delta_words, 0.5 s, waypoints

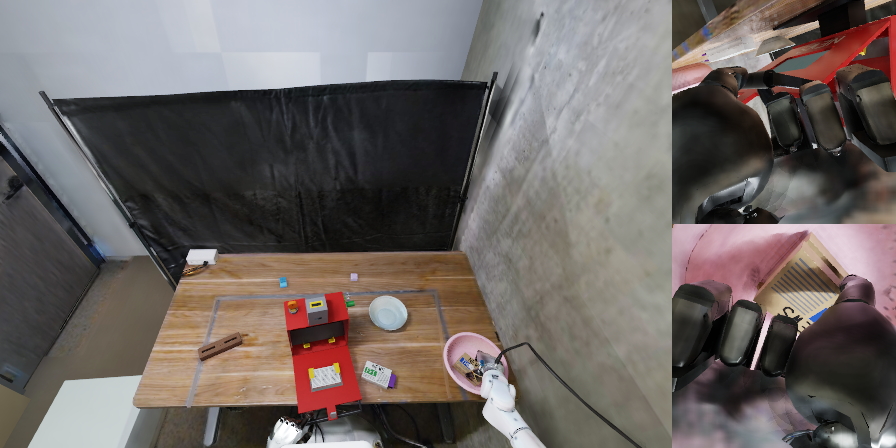R 544 1293 489, -17 98 14, -73 -3 -69, 64, tips -3 -121 247, -4 -201 248, 13 -140 144, 30 -147 140, 45 -146 122. L -72 1268 304, 63 53 57, -7 -69 72, 13, tips -36 147 235, -37 168 234, -17 145 148, 0 151 137, 18 158 128. Camera 1340, 0 71 71, 100 -1 0

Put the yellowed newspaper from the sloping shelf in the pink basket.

R left 1 down 2 away 1 tipaway 0 close 37t500501500i500500500 L left 1 up 1 away 2 tipnear 1 ccw 1 close 13t500500500i500500500r500500500l500500500
